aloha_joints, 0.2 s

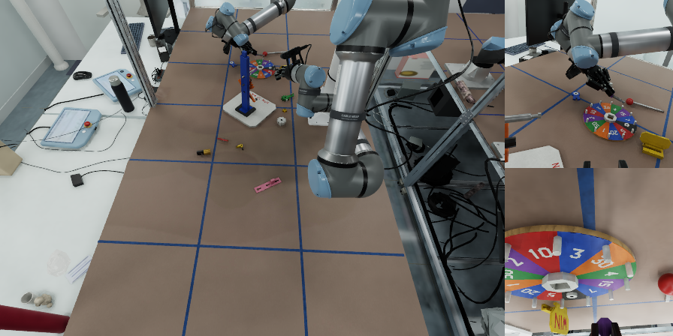R joints 53 -50 66 -151 145 -6, 429 -407 86, -83 -1 -56, -4 -100 7, 15. L joints -11 -104 -116 -155 -78 -24, 288 30 267, 35 -81 -46, -86 -47 17, 28. Camera 383 1114 1006, 2 -57 -82, -100 -4 0
[-0.184, -1.822, -2.027, -2.707, -1.359, -0.424, 0.32, 0.921, -0.879, 1.157, -2.639, 2.525, -0.106, 0.17]

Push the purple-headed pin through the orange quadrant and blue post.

[-0.184, -1.822, -2.027, -2.707, -1.359, -0.424, 0.32, 0.831, -0.844, 1.322, -2.541, 2.310, 0.240, 0.00]
